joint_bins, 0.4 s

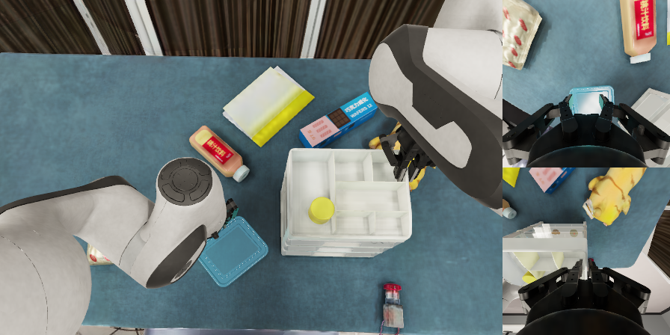R joints 13 0 -14 -124 -2 104 -49, 443 -267 240, -35 -3 -94, 7 -100 0, 13. L joints -29 -4 3 -161 5 157 -114, 337 89 83, 1 3 -100, 63 -77 -1, 55. Camera 184 -22 852, 37 4 -93, 9 -100 -1

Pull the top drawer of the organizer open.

128 128 128 127 127 128 128 0 122 109 102 117 150 128 100 115
